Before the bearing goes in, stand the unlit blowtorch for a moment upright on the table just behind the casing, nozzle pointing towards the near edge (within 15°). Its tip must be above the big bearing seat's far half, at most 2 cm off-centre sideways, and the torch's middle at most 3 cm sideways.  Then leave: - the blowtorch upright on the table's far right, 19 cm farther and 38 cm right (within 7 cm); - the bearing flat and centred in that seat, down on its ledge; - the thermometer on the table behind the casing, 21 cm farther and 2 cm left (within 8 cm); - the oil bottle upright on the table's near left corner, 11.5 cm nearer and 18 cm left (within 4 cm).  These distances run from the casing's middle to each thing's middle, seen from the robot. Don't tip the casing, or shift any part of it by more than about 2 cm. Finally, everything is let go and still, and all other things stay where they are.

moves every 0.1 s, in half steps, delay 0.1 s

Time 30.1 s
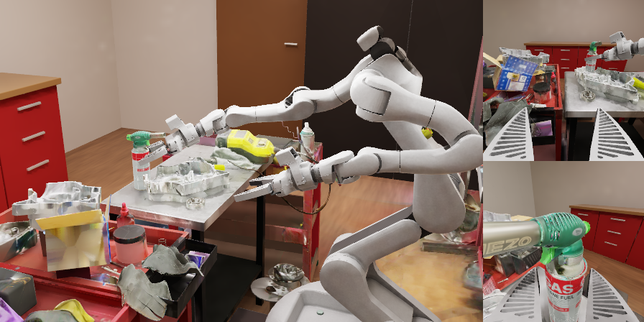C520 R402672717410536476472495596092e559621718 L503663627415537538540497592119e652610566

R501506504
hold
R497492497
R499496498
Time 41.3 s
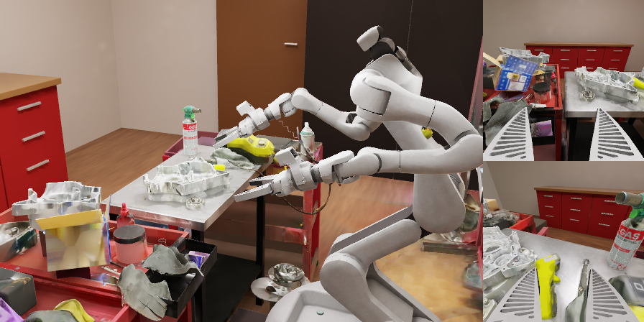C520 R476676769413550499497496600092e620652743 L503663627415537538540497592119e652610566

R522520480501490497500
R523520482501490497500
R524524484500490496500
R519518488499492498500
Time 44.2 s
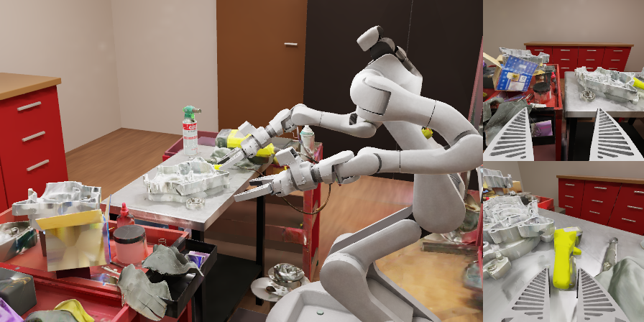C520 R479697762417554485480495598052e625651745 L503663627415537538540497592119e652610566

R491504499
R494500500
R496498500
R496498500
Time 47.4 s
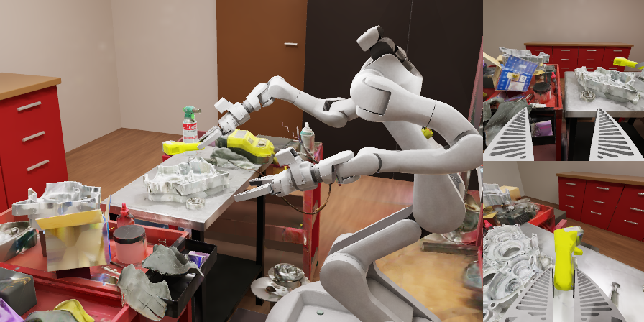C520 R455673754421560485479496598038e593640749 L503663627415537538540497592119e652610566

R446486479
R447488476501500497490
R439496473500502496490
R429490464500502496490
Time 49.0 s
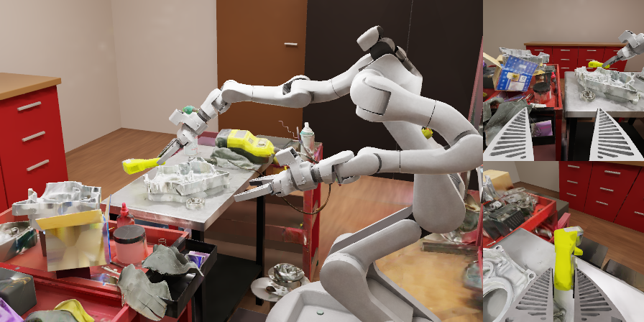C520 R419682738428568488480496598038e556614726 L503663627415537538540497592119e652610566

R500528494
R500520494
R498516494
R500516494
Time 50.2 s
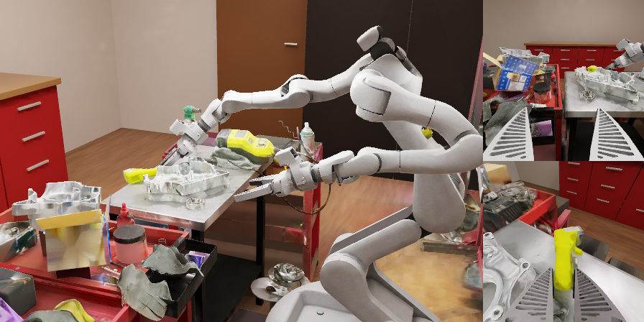C520 R418691737428568488480496598038e555612722 L503663627415537538540497592119e652610566

hold
R502504499
hold
hold
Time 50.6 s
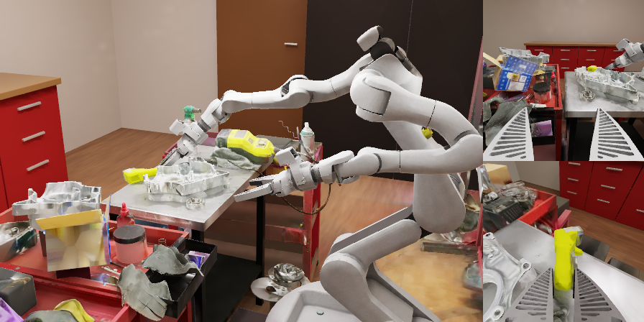C520 R419692737428568488480496598038e555612722 L503663627415537538540497592119e652610566

hold
hold
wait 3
R501500502500500500514 L478504520499508496472
R501500502500500500513 L456508541498516494472
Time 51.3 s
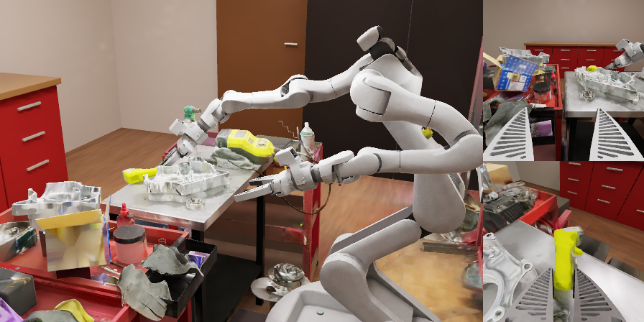C520 R419691737428568488479496598038e555612722 L503664627416538538540497591111e651612566

R500500500500500500512 L461498537499512498487
L458496541497512499500
L452504547496516495500
L441500556496520495500
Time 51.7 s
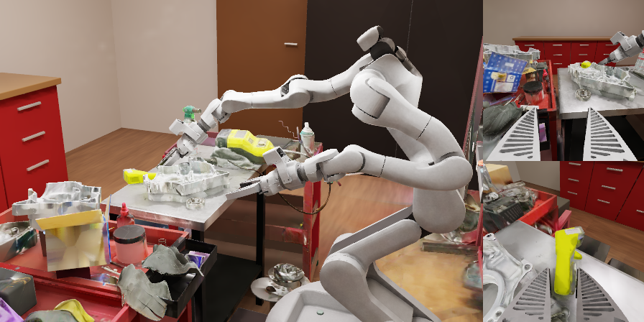C520 R419691737428568488479496598048e555613723 L494666635422543546550497587089e636629564

R505482502 L438498555496520495500
R508462503 L438500555496520495500
R512458504 L438500555496520495500
R517450504 L439504552493518492500
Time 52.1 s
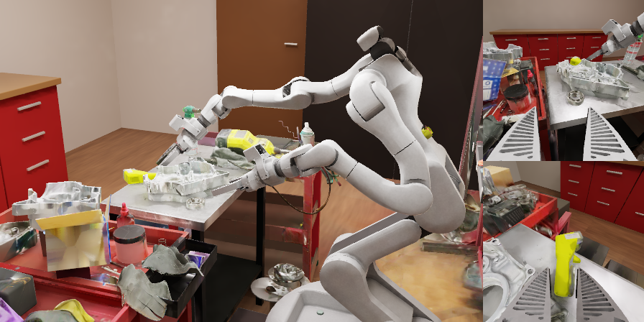C520 R419686737428568488479495598048e557615725 L485668644431548554560497580089e614643562

R521440504 L441506552489516489500
R524438506 L444504555488516487500e328518507
R535442512498502501500 L450504548486514486500e329466465
R543446515497504503500 L452508536482510488500
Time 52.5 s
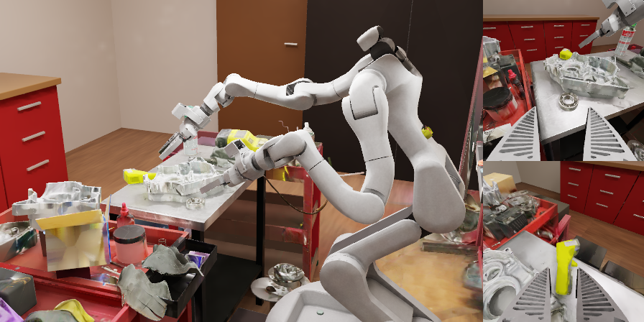C520 R423671737427568488479495598048e561619732 L475671657443558559569495572089e581648562

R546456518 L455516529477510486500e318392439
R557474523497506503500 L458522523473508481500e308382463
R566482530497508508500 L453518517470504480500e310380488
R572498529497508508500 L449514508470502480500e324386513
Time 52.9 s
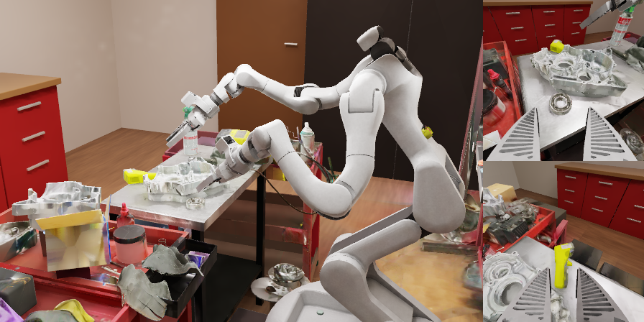C520 R431662741424564490483495598048e567625737 L473674664452566557573494568089e559638557

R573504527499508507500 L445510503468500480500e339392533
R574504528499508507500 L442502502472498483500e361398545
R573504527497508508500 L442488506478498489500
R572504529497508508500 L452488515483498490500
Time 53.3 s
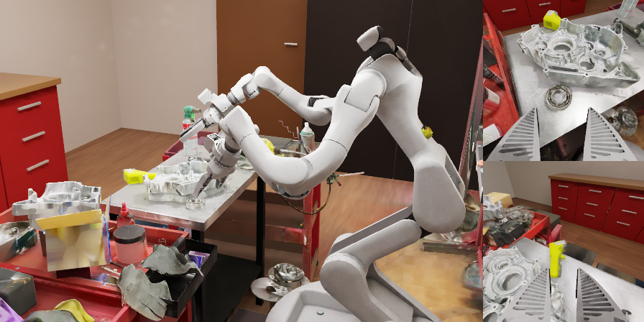C520 R444660747419559494489495599048e580636740 L470681668466583544574495567089e532621563

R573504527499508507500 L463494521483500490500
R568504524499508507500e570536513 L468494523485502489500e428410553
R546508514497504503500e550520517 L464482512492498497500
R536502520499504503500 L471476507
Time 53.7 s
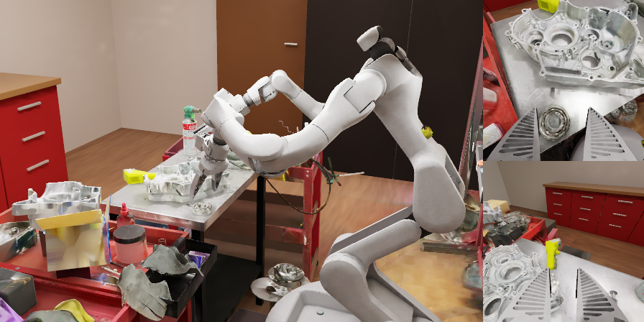C520 R457659752416554497494496600048e593644741 L464682672474590534574496567089e518607573

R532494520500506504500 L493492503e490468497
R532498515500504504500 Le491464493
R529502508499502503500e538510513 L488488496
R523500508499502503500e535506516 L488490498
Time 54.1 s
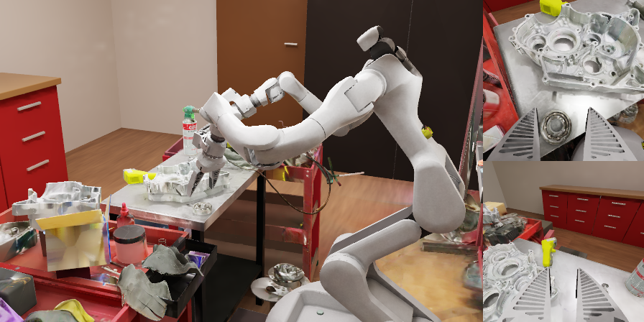C520 R461658755414552499496496600048e598647742 L464682672474590534574496567089e516601573

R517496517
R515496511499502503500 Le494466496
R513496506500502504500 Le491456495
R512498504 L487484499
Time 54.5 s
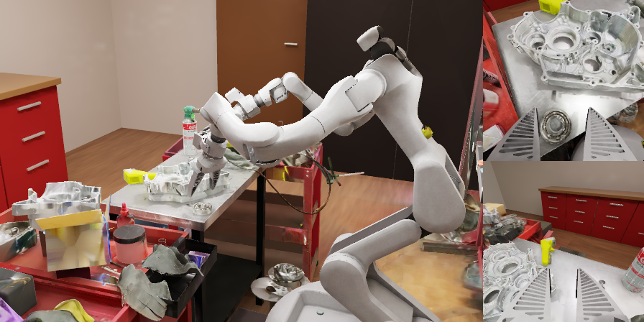C520 R465658756413550500498495600048e603647744 L464682672474590534574496567089e515599573

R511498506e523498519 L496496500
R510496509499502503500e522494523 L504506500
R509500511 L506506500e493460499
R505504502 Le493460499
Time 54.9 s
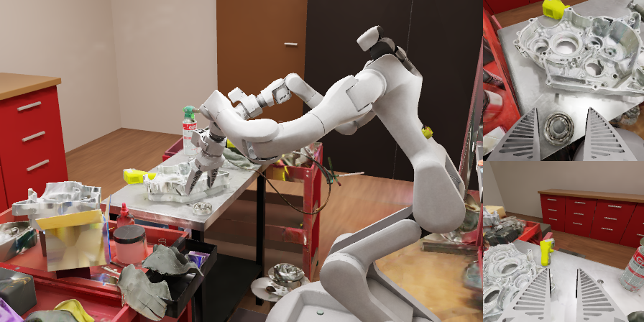C520 R466657757413549501499495600048e606647746 L464682672474591534574496567089e515596572

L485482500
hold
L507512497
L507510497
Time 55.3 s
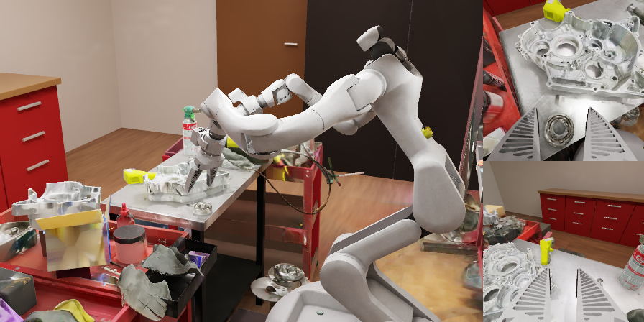C520 R466658757413549501499495600048e607647746 L463680672473590534574497567089e514592572

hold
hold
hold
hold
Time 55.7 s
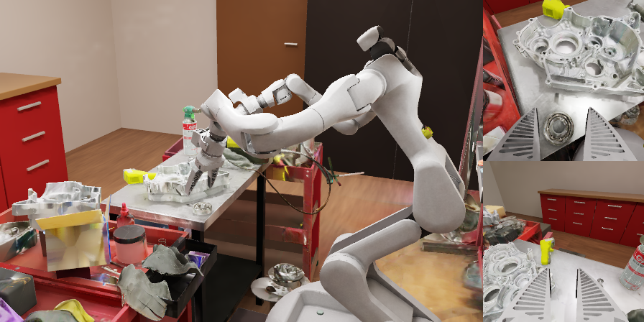C520 R467658757413549501499496600048e607647746 L463681672473590534574497567089e514592572

hold
L514510475
L528518452
L531522442
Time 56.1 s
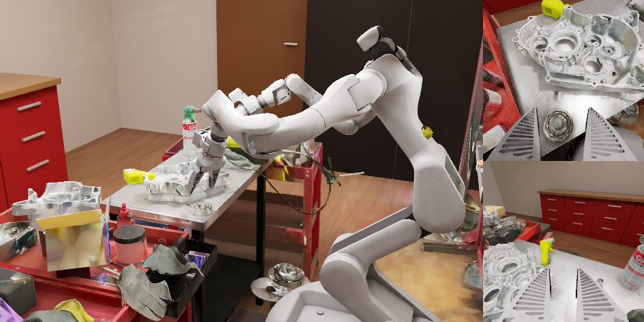C520 R467658757413549501499496600048e607647746 L465682670473590534574496567089e515591570

L518516460e520482468
L502524484e503490492
L486524502
L490528506
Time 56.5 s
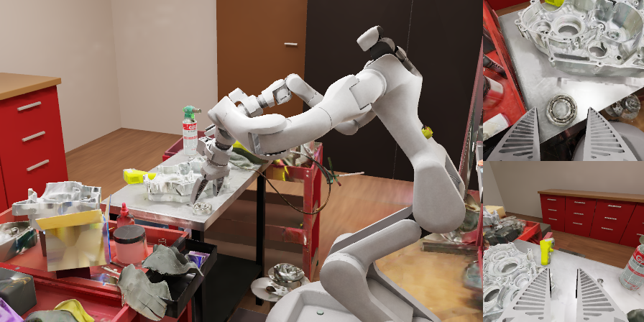C520 R467658757413549501499496600048e607647746 L468686664473590534574497567089e519590564

L499528507
L498524505
L498520505
L499516503
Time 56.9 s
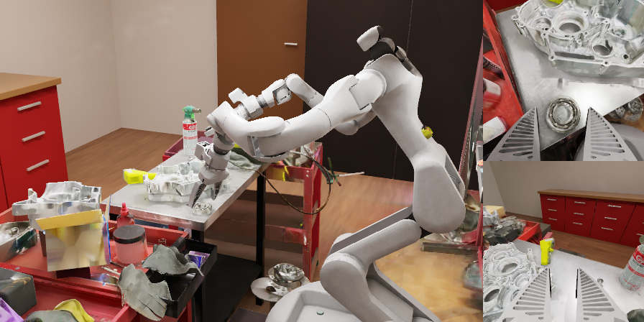C520 R467658757413549501499496600048e607647746 L466690665473590534574497567089e518592565

L501514502
L499514503
L499514503
L499514503
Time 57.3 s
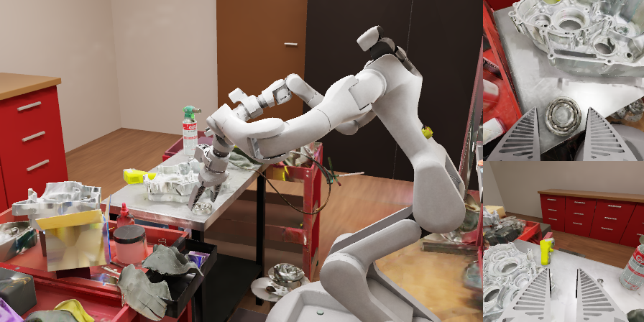C520 R467658757413549501499496600048e607647746 L466693665473590534574497567089e518593566

L501510502
L502506499
L502504499
L500504500
